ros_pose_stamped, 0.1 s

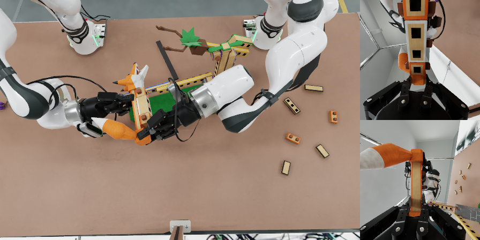R 568 -127 424, -5 96 27, 7 27 -96, 31. L 699 -81 445, 47 -86 -17, 9 24 -97, 41. Camera 867 30 1046, -34 -1 -94, 2 100 -2
right_pose: {position: {x: 0.5681, y: -0.1268, z: 0.4239}, orientation: {x: -0.603, y: -0.041, z: -0.012, w: 0.797}}
right_gripper: {position: 0.0313}
left_pose: {position: {x: 0.6994, y: -0.0810, z: 0.4449}, orientation: {x: -0.117, y: 0.757, z: -0.604, w: 0.220}}
left_gripper: {position: 0.0407}

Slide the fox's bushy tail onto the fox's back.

right_pose: {position: {x: 0.5720, y: -0.1253, z: 0.4255}, orientation: {x: -0.604, y: -0.034, z: -0.010, w: 0.796}}
right_gripper: {position: 0.0004}
left_pose: {position: {x: 0.6837, y: -0.0855, z: 0.4420}, orientation: {x: -0.132, y: 0.771, z: -0.584, w: 0.214}}
left_gripper: {position: 0.0004}
